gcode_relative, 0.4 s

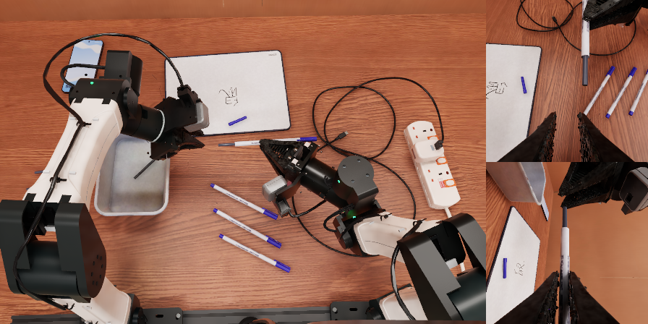R 317 -28 168, 60 80 -7, 10 1 99, 8. L 336 103 168, 4 -71 -71, -100 -7 2, 19. Camera 7 24 905, 35 -1 -93, -3 -100 0

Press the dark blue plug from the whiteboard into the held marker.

T1 G91 G1 X-0.2 Y-0.2 Z-1.0 A5.5 B7.6 C-0.2 S0.0
T2 G91 G1 X36.6 Y-10.3 Z-42.4 A1.2 B-0.1 C6.1 S19.4
